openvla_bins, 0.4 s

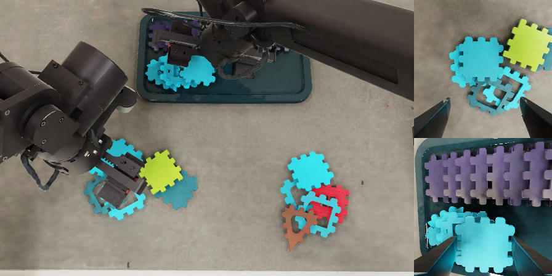R -11 -111 765, -32 13 94, 94 14 30, 52. L -141 39 667, 8 27 96, 84 50 -21, 66. Camera 701, 0 -37 -93

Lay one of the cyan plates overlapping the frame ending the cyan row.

128 130 132 128 128 129 117 128 128 128 128 128 128 189
